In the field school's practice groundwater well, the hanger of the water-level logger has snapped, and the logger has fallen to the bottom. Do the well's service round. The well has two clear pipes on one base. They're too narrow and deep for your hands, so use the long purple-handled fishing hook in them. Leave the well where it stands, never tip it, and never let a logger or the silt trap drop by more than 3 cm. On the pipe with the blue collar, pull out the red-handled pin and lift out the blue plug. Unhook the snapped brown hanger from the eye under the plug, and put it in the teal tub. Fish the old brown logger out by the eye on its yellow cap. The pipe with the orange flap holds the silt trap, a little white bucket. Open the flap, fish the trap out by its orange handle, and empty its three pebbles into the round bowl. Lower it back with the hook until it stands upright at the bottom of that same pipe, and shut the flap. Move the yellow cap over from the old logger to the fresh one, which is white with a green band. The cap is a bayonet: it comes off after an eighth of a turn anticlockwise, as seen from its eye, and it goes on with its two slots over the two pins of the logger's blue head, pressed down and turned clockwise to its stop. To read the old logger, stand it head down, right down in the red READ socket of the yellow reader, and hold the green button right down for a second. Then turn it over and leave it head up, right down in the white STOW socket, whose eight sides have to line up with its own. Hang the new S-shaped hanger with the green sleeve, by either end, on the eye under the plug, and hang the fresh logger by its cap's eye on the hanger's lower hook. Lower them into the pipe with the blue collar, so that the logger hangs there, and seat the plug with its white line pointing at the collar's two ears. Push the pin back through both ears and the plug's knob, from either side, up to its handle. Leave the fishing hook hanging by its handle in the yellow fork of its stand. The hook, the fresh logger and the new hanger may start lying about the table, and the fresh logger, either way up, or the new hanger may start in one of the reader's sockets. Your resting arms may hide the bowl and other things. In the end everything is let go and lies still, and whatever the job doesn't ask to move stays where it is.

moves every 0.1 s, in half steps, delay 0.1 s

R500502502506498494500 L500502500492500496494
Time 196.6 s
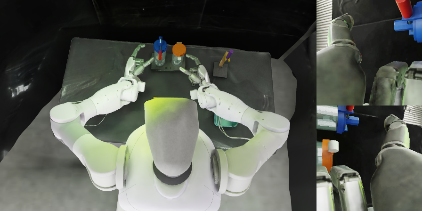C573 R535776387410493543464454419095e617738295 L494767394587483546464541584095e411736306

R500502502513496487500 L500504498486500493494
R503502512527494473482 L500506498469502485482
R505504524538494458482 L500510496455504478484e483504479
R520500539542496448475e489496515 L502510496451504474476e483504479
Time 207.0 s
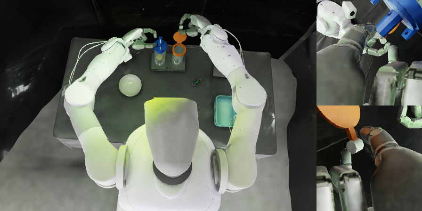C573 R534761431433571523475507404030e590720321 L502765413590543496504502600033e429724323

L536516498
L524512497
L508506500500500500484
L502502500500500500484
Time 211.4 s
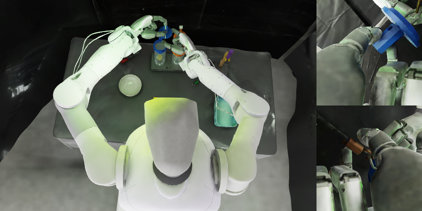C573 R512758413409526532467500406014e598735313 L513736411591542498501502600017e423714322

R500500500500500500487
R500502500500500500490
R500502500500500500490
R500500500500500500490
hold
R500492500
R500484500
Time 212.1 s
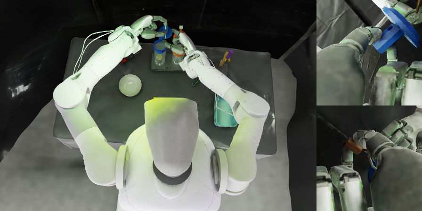C573 R512757413409526532467500406012e598735313 L513736411591542498501502600017e423714322

R500486490
R499492478
R502502464 L492508498500498504490
R504510454 L482518499500498506490
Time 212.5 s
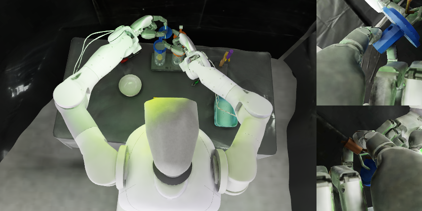C573 R512755409409525532467500406011e601734311 L512736411591542498501502600017e423714321

R535524444497496484490 L458542496499498514490
R563534439495492470490 L438560491499498520490
R585540436494494464491 L421572490499498524490
R591544430494492462491 L415580486499498526490
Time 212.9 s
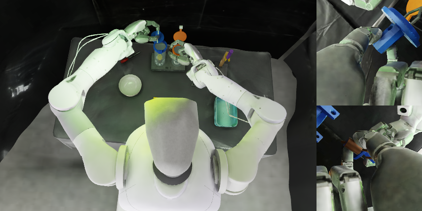C573 R523763394414543527471503404011e615729302 L500748409584554500499502600017e417714318

R595544429494492460491 L409584486499498526490
R595544431494492460491 L411584488499498526490
R593544430494492460491 L411584488499496528490
R593544430494492460491 L411584486499496528490
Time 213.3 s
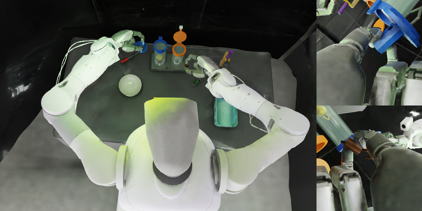C573 R543773378430568519480506402011e627720289 L481766406571570501496502600017e412715313

R593542428494492460491 L409584486499496526490
R593542428494492460491 L411584486497498526490
R593544430494492460491 L411584486497498528490
R591544430494492462491 L413582486499498526490
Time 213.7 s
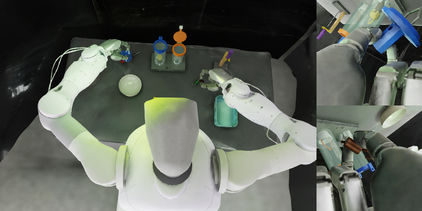C573 R564783363453588511488506401011e634715274 L461784404555583502494502600017e409716310

R591544428494492462491 L417578488499498524490
R591546426492492460491 L421576488499498524490
R585542430492492462491 L441564491499498520490
R581540434494492464491 L460554492499498514490
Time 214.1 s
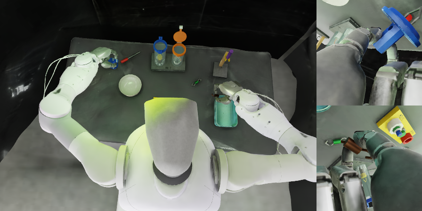C573 R583792347480598504496504400011e637712260 L445800401540592503491501600017e408719309

R566534447495494472491 L480546495500500508490
R552526457495496478491 L492544496
R533516472497496486491 L500534498
R519510483500498492491 L502526498
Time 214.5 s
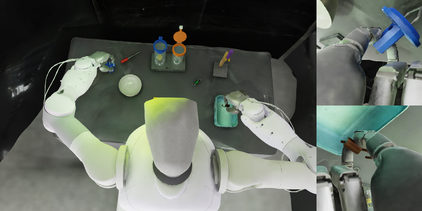C573 R595798338497600501500501400011e638710253 L442808401537593503491500600017e410722311

R508504492 L502512500
L502504498
L502500498500500500514
L502500500
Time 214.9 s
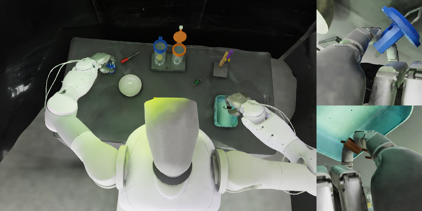C573 R596799337499600501501501400011e637710251 L442810401537593503491501600017e411724311

L500500500500500500519
L500502500500500500510
hold
hold
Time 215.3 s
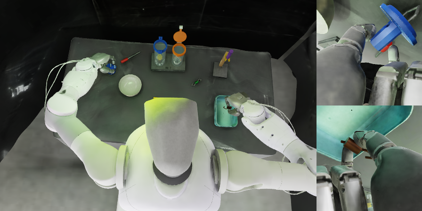C573 R596799337499600501501501400011e637710252 L442810401537593503491500600034e411724311

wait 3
R502512498
R502522498498500498491
R500544500
R500562500
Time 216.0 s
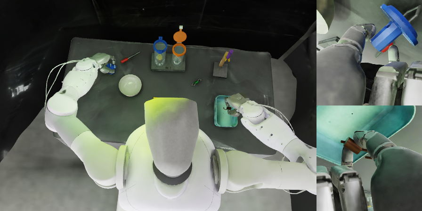C573 R596804337500600500501500400011e637711254 L442810401537593503491500600034e411724311

R500560498
R498554500
R498538500
R498522500
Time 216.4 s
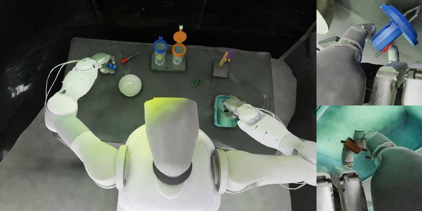C573 R596815336500600500501500400011e637714261 L442810401537593503491500600034e411724311

R500510500500500500514
hold
R500500500500500500513
R500500500500500500505
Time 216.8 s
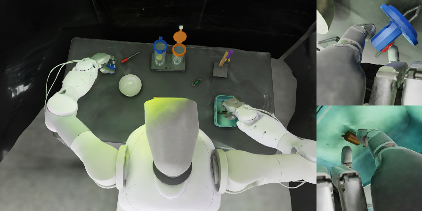C573 R596816336500600500501500400021e637714262 L442810401537593503491500600034e411724311

hold
hold
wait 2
R500488500
R500474500
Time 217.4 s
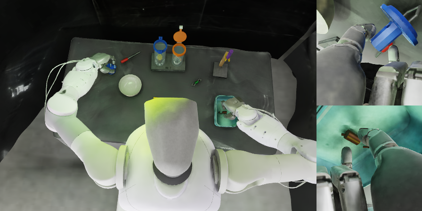C573 R596815336500600500501500400023e637714260 L442810401537593503491500600034e411724311

R502442500
R502418500
R503422520509510512500
R504432538517522523500
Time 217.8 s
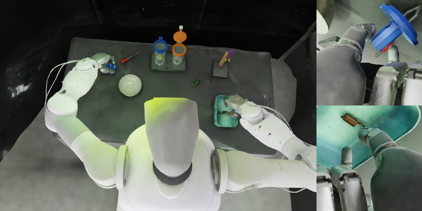C573 R596801338496600503498502400023e638711254 L442810401537593503491500600034e411724311

R505440562526534537500
R508448580532544547500
R508452582532546547506
R506454580532546547506
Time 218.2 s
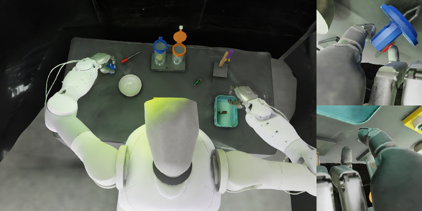C573 R597789354470591530464518408026e637711253 L442810401537593503491500600034e411724311

R506454580532546549505
R506454580532546549500
R504454580534546548500
R504456580534544548500
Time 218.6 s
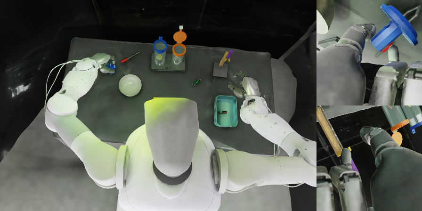C573 R599778371457564564428518434030e637715262 L442810401537593503491500600034e411724311

R502458576530542545500
R499460572528540543500
R503472556522534535500
R514478551522536537500e453654480
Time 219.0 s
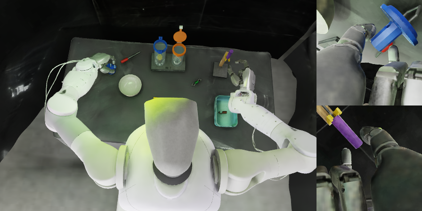C573 R597770386461539583411508454030e633727270 L442810401537593503491500600034e411724311

R524484539518534533500e453632482
R529496525511528525500e459600484
R514506507505514512500e478544493
hold
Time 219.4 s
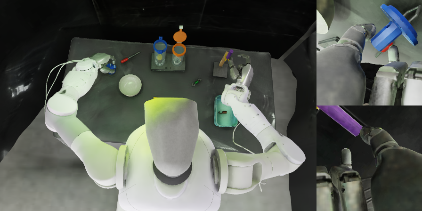C573 R599767391470526592405498469030e627743269 L442810401537593503491500600034e411724311

hold
hold
hold
R497504512498498500500
R493508522
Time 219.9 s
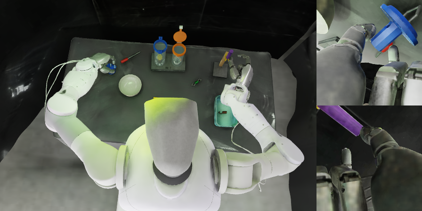C573 R599767393470526592405497470030e626746270 L442810401537593503491500600034e411724311

R486510533
R482512543500498500500e465542524
R486508533e467540516
R491508520
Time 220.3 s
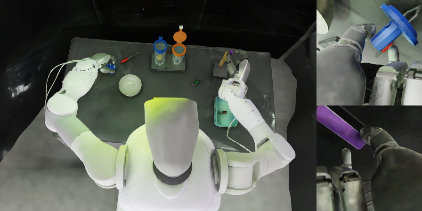C573 R597769399469526591405498469030e622750273 L442810401537593503491500600034e411724311

R494504510500500500485
R496500502500498500485
R500500500500500500478e488518491
R500500500500500500484e483524489
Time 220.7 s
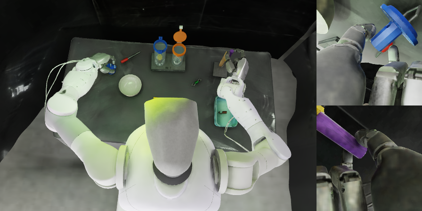C573 R596770401469526591405498468016e619753274 L442810401537593503491500600034e411724311

R498504498498500500486
R500500500500500500486
R502500500500500500486
hold
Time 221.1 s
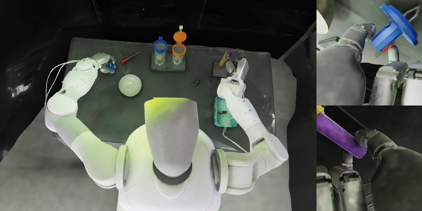C573 R596770401469526591405497468016e618755273 L442810401537593503491500600034e411724311

hold
hold
hold
hold
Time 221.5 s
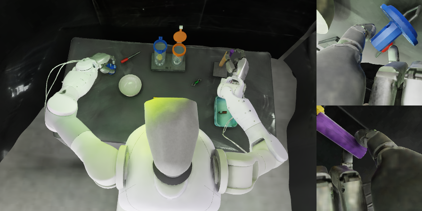C573 R596770401469527591405497468016e618755273 L442810401537593503491500600034e411724311

R500492500
R500482498
R497486482
R494494466e502510468
